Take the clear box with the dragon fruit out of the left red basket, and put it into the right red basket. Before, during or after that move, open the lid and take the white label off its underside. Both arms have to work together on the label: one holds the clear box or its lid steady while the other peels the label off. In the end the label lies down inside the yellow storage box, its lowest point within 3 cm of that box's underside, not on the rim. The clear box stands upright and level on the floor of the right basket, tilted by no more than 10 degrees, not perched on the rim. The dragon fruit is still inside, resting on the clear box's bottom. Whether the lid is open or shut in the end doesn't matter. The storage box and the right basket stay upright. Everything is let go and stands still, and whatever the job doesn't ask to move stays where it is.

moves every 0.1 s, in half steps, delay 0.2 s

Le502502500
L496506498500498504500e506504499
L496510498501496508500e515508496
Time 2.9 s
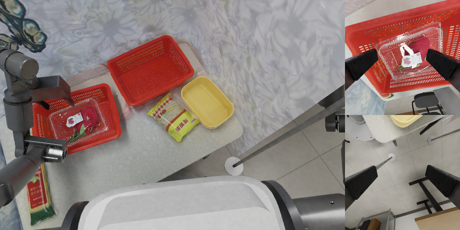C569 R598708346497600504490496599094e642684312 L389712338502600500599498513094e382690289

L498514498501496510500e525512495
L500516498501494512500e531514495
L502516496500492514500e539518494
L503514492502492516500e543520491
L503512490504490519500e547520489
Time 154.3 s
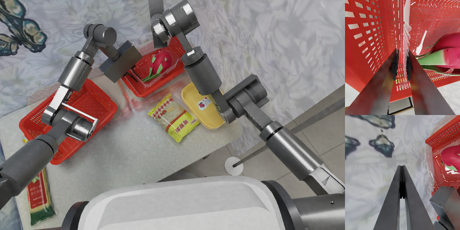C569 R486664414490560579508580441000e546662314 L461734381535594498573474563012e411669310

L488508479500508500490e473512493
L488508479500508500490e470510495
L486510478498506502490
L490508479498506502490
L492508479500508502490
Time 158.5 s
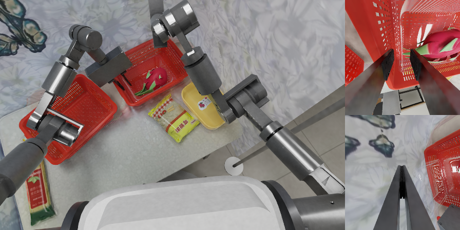C569 R486664414490560579508580441000e546662314 L450727370532594491582477552030e398672308

L460464496496492518500
L448482494493484529500
L440494493492484531506
L436500495492484531506
L434500495492484531500
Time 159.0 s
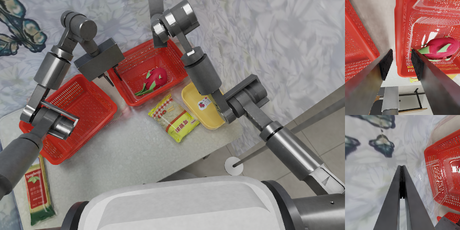C569 R486664414490560579508580441000e546662314 L440716368518598489580492559036e396665311

L434500493492484531500
L434500493490484531505
L436500495490484531505
L462500498496490518500e514494504
L492498499e508506499
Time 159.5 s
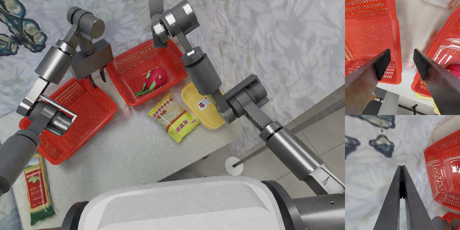C569 R486664414490560579508580441000e546662314 L421717366491598481568520571044e397660314

hold
hold
hold
L500516498500500500495
L498530496500500500495
L497536494500500500493
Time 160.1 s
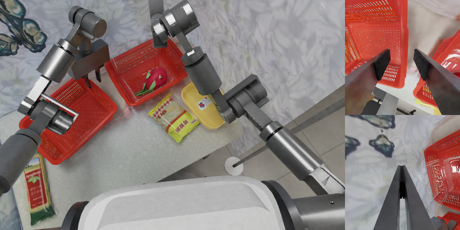C569 R486664414490560579508580441000e546662314 L417717366486597480564524573043e398659314

L496536496500500500494
L496534496500500500493
L498534496500500500494
L498520496500500500487
L498504498500500500488
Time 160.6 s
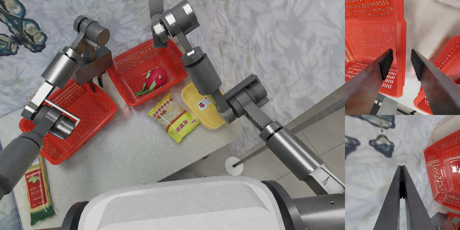C569 R486664414490560579508580441000e546662314 L418725365487597480565523572034e398664312

hold
hold
hold
hold
L500500500500500500489
L500500500500500500489
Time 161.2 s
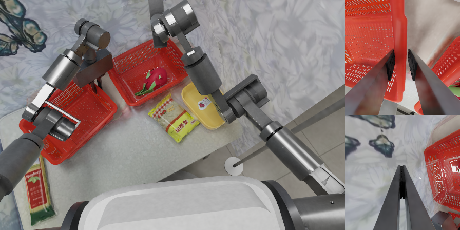C569 R486664414490560579508580441000e546662314 L418728364487597480565524572022e398665311

L500500500500500500494
L500500500500500500494
L502500500500500500494
L520500486500512500504
L540502470500524500500
L544502463500528500500
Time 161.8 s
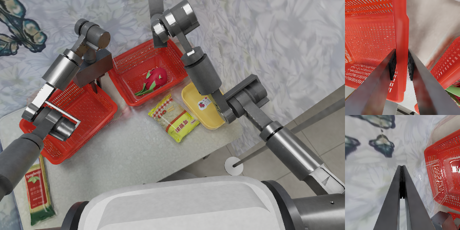C569 R486664414490560579508580441000e546662314 L418728364486597480566524571017e398666311

L545502461500528500500
L543502460500528500500
L541502458500528500500
L537502458498528502500
L534500462498526502500
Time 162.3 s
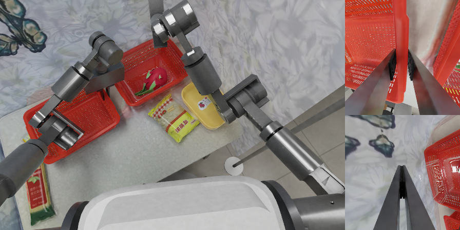C569 R486664414490560579508580441000e546662314 L429728355482597485582523553017e400673307

L532500461500524500500
L531500461500524500500
L517502478500514500500
L505502494e509510493
Le509508495
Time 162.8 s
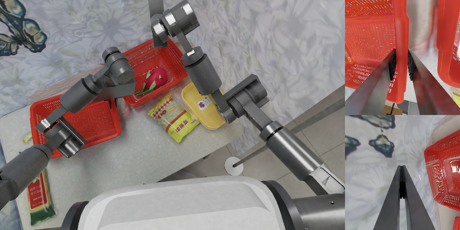C569 R486664414490560579508580441000e546662314 L437728345478597489591524533017e403678304

hold
hold
hold
R500500500500500500519 L500500500500500500518
R500500500500500500519 L500498500500500500518
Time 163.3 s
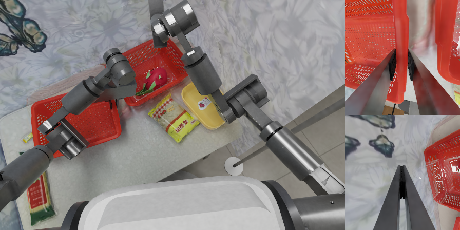C569 R486664414490560579508580441000e546662314 L438728344478597490592524532017e404679304

R500500500500500500507 L500500500500500500506
hold
hold
hold
R500500500500500500518 L506474503
R500500500500500500518 L511450505
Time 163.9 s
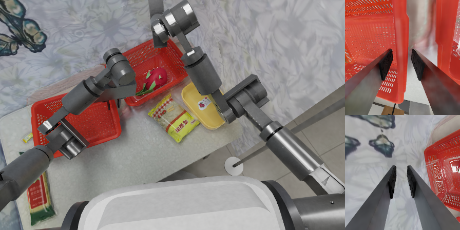C569 R486664414490560579508580441019e546662314 L438728344478597490592524532035e404679304

R500500500500500500524 L511434511503498492512
R500500500500500500519 L506428515506498487512
R500500500500500500523 L500416520513498477527
R500500500500500500519 L495406524515498470524
R500500500500500500524 L491402525516498466530
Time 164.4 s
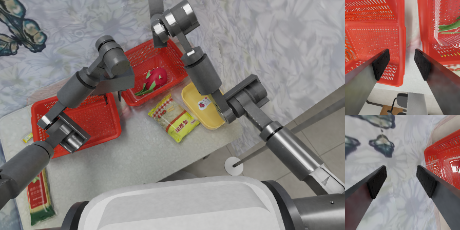C569 R486664414490560579508580441064e546662314 L441713347486599492593516533056e404674307

R500500500500500500519 L493404525516498466524e455474509
L494446515510498481507e469480507
L497486506
hold
hold
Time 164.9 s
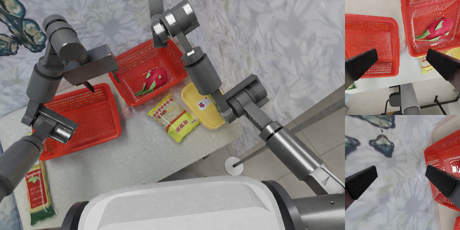C569 R486664414490560579508580441094e546662314 L438693352510599504593490535095e396669309

hold
hold
hold
hold
hold
